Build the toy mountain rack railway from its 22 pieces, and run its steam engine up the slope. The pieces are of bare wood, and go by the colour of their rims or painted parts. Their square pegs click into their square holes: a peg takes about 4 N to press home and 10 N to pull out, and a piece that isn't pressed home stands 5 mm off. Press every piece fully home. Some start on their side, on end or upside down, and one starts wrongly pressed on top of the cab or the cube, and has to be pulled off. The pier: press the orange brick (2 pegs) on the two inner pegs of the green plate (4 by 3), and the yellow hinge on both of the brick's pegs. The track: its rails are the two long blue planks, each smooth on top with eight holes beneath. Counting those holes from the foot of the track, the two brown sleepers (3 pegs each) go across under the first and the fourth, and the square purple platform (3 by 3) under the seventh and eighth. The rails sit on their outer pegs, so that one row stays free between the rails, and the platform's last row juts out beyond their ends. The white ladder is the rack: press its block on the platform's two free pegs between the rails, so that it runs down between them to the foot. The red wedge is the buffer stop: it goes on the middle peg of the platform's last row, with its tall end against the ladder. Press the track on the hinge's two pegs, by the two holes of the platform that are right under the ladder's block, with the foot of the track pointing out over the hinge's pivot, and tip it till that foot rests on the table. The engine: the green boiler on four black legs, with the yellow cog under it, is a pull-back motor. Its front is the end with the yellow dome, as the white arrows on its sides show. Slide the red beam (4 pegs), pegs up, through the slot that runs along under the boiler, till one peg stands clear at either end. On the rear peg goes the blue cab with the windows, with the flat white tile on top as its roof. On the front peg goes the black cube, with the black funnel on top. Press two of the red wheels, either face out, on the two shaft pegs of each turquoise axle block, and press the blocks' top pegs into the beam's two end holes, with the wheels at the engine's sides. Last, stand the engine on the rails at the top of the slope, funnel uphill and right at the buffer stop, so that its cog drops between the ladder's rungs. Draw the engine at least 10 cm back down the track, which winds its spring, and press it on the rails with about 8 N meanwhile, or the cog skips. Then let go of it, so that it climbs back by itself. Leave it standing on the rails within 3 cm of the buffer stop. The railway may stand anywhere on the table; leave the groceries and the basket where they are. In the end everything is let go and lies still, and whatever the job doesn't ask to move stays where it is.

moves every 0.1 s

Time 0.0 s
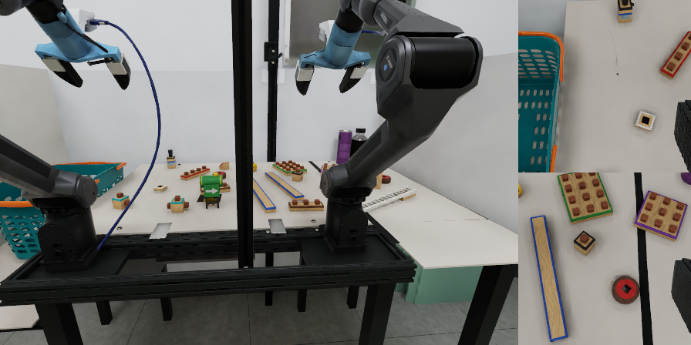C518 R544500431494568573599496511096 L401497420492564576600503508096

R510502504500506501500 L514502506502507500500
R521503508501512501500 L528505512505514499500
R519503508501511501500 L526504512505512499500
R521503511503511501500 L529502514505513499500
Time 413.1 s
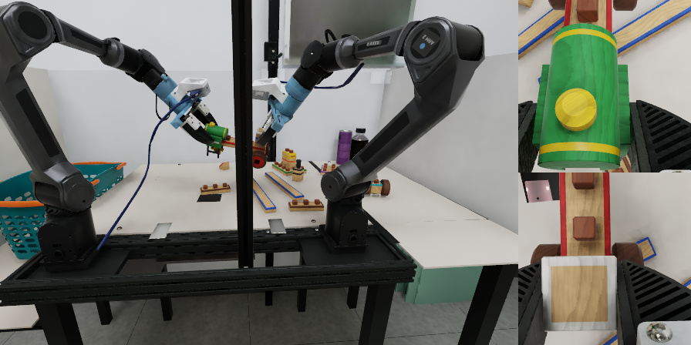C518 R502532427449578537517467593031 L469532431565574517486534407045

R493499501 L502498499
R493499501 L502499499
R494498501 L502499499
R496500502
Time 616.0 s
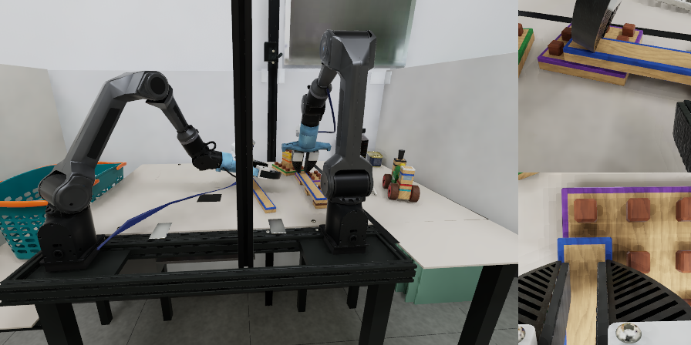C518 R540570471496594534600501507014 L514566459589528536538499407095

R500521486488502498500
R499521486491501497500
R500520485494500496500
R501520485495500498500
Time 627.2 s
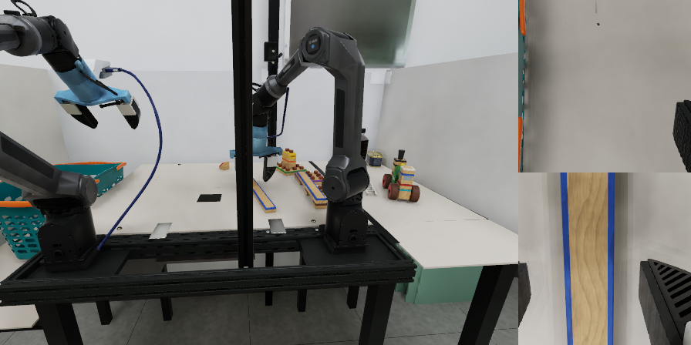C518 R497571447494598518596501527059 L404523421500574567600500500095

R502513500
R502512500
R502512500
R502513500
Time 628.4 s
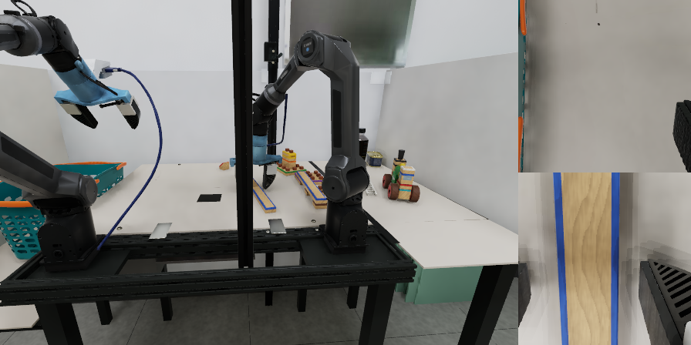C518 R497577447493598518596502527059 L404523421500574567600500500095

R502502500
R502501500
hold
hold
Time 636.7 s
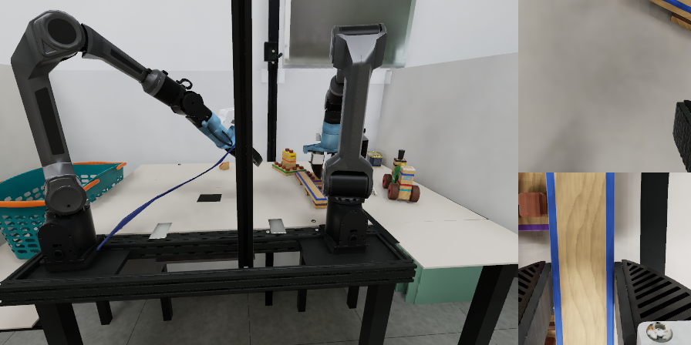C518 R557569456498598519600501507031 L495551437558567546562501421095

L543503504505505494500
L544503504505505493500
L543502504505505493500
L543501503505505492500
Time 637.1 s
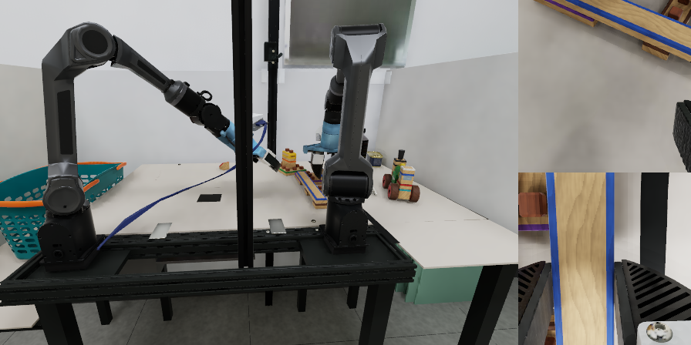C518 R557569456498598519600501507031 L509554438564563545557501418095

L543501503505505491500
L541500502505505491500
L530497501504503492500
L525496500504503493500
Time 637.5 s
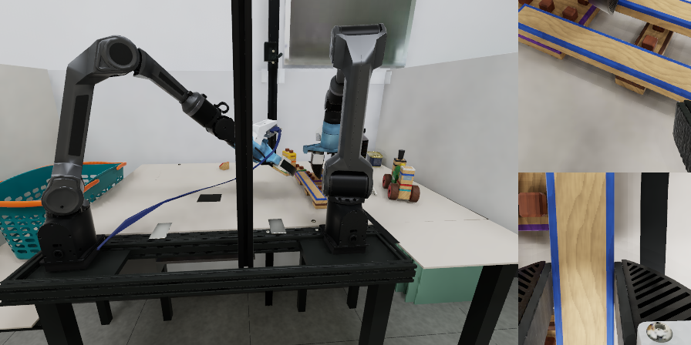C518 R557569456498598519600501507031 L521557438570557544553501415095

L522495501503502493500
L521495501503502493500
L519495501503502494500
L516494501503502494500
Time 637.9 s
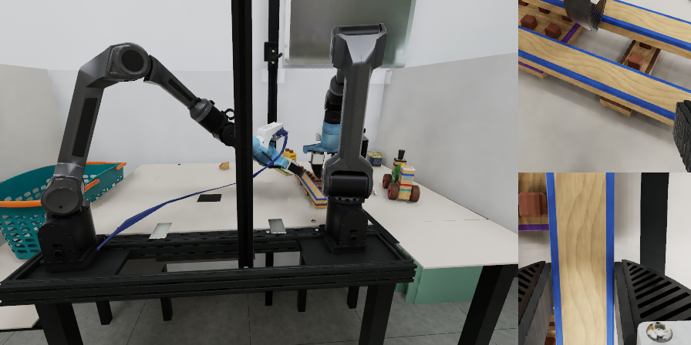C518 R557569456498598519600501507031 L527559438573553543551500414095

L513494501503501495500
L512494500502501495500
L511493500503501495500
L511493501502501495500
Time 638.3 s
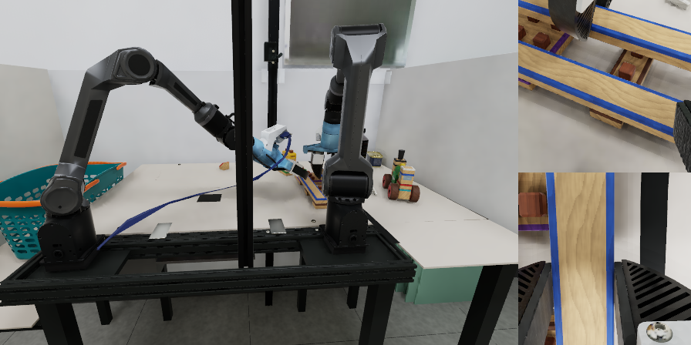C518 R557569456498598519600501507031 L530560438575551543550500413095

L510493501503501496500
L507492501502501496500
L505492501502501497500
L503491501502500497500
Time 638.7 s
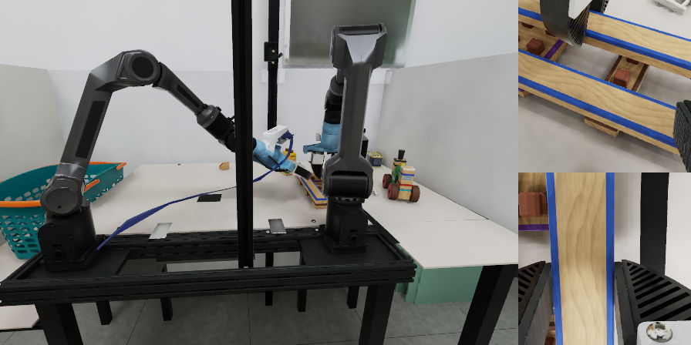C518 R557569456498598519600501507031 L532560438576549542549499413095

L502491501502500497500
L502492501
L501492501
L501494501
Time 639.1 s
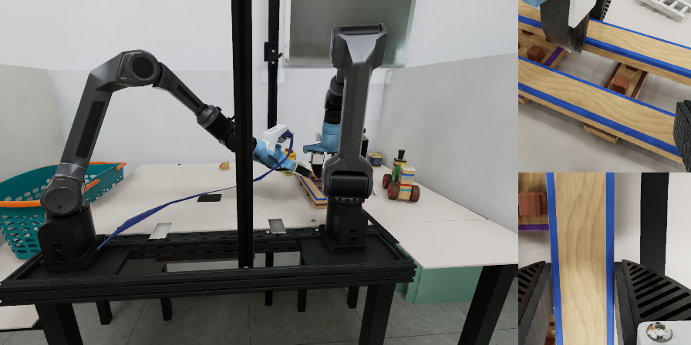C518 R557569456498598519600501507031 L533559438577548543549499413095

L500496500
L499497500
L499498500
hold
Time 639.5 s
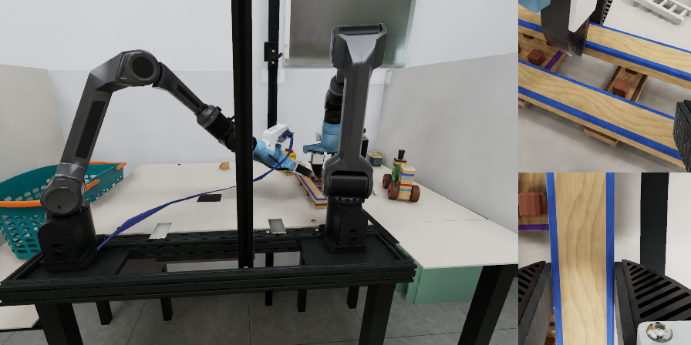C518 R557569456498598519600501507031 L533558439577547543549500413095

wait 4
R501501499
R502503497500499501490
R501504497
R500504498
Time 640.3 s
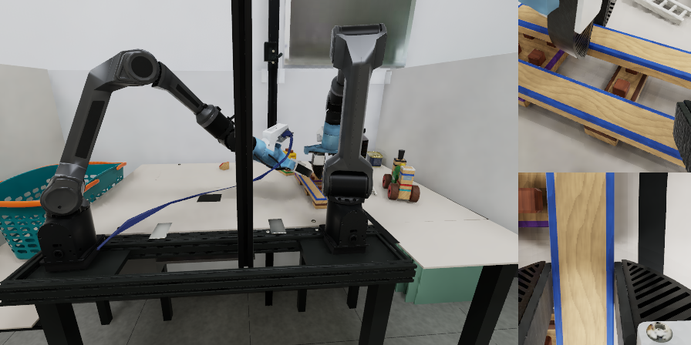C518 R558570455497598519600501507031 L533558438577547543549500413095

R499503499
R500503500
R500504500
R500504500
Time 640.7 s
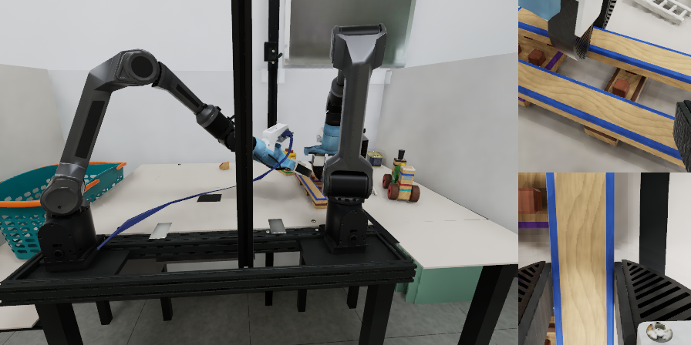C518 R558571455497598519600501508031 L533558438577547543549500413095

R499505500
R499505500
R499504500
R499502500
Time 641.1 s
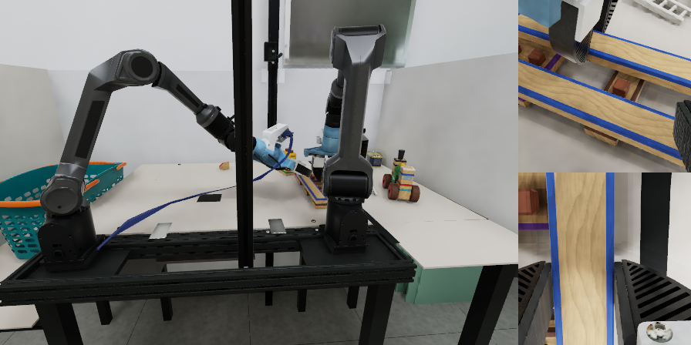C518 R558572456497598519600502508031 L533558438577547543549500413095

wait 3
R499507498498500500490
R498514496497499500490
R499518492497500501490
R500523487497500501490
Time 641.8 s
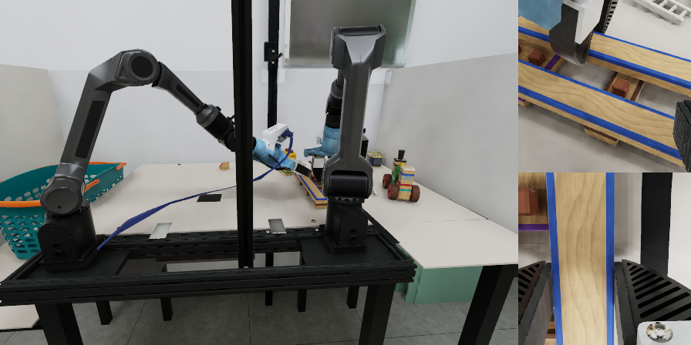C518 R558573456497598519600502508031 L533558438577547543549500413095

R501522488495500502490
R501520490493499503490
R499518490491499501490
R497517491490499499490
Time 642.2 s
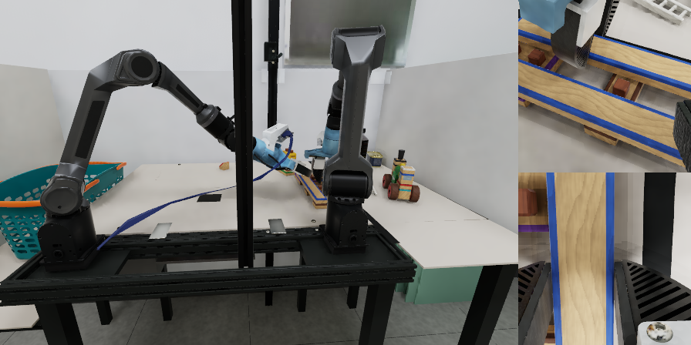C518 R558574456495598519600503508031 L533558438577547543549500413095

R496516490493500497490
R497515489496500496490
R499515489496500499490
R501515489495500502490
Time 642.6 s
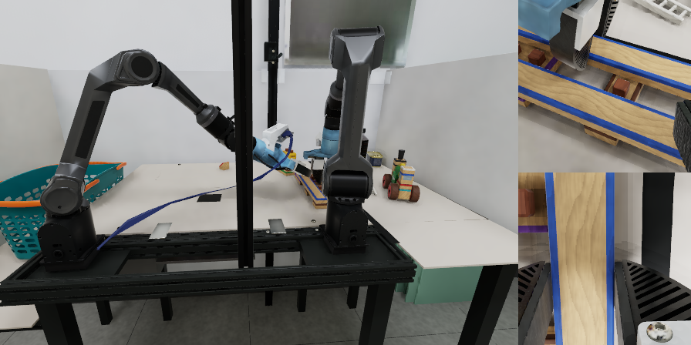C518 R558574456498598519600501507031 L533558438577547543549500413095

R500515489495500502490
R499515489495500501490
R499505495498500501490
R498495502501499500490
R498497501
R498498500
R499498500
R499498500
R499498500
R498498501
R499498500
R499498500
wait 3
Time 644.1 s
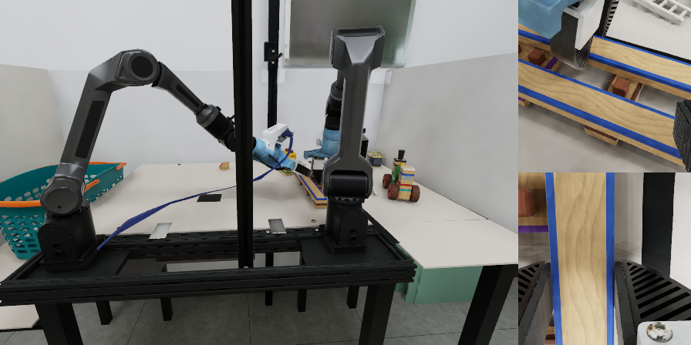C518 R558574456497598519600501507031 L533558438577547543549500413095

R500499500500500500522
R500499500500500500522
R500499500500501501518
hold
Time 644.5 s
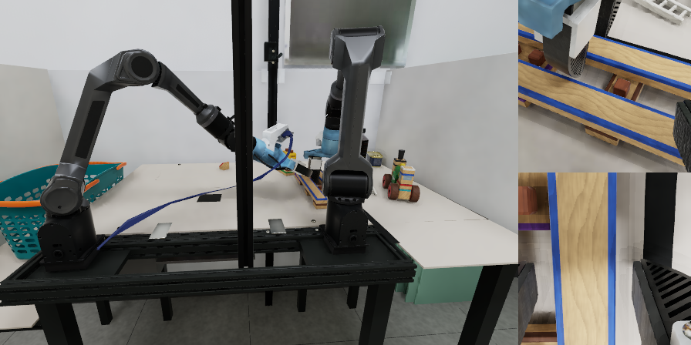C518 R557574455497598518600502508051 L533558438577547543549500413095

hold
hold
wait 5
R500490500
R500481500
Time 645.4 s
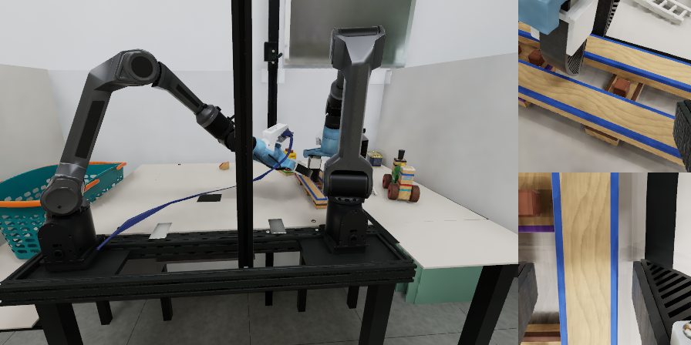C518 R557572456496598519600502508051 L533558438577547543549500413095

R500483500
R501491498
R501499497
R501501497
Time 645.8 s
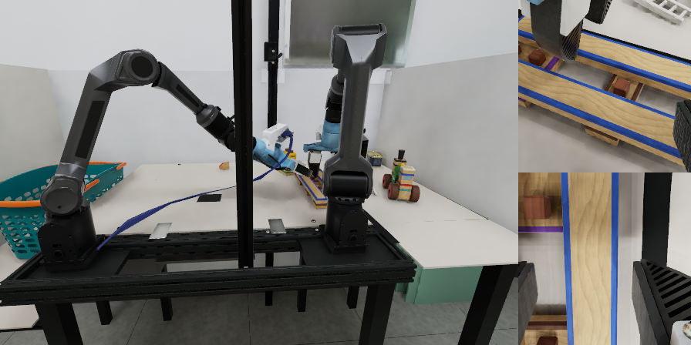C518 R557569456496598519600502508051 L533558438577547543549499413095

R501501498
R501501498
R501501498
hold
hold
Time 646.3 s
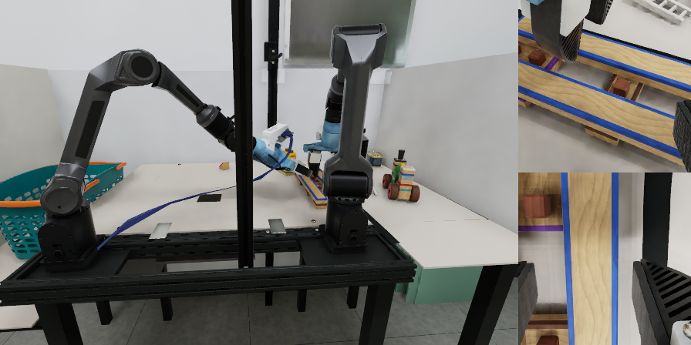C518 R557569456496598519600503508051 L533558438577547543549500413095

R511496508499503500508
R522491518499505500508
R526489521499506500505
R529492523499507500500
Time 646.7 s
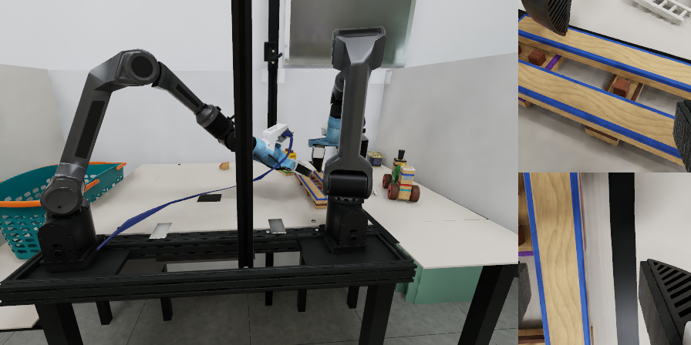C518 R562566461497598519600503503058 L533558438577547543549499413095

R531494524499507500500
R529497522499506499500
R531497522499506499500
R532498523499506499500
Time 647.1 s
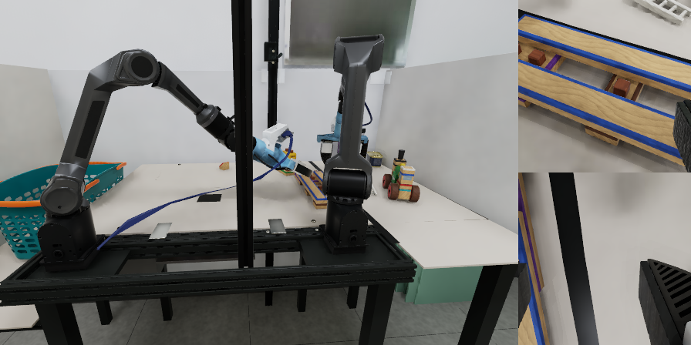C518 R572563470499598519600502495059 L533558438577547543549499413095

R530498521499506500500
R531499522500505499500
R533499523500505499500
R531500522500505499500
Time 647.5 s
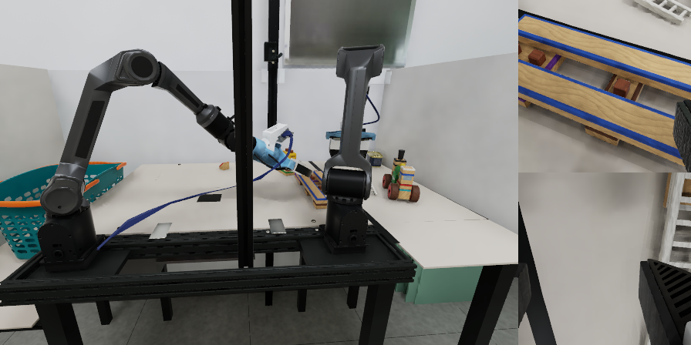C518 R583562478501598520599502489059 L533558438577547543549499413095

R532501522500505499500
R532501521500504499500
R530502520500504499500
R521502512
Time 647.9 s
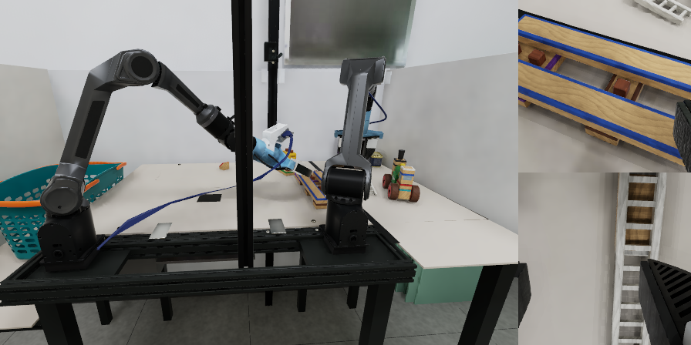C518 R592562485503598521599501484059 L533558438577547543549499413095

R517503510
R515504509499502500500
R515505509
R514505508
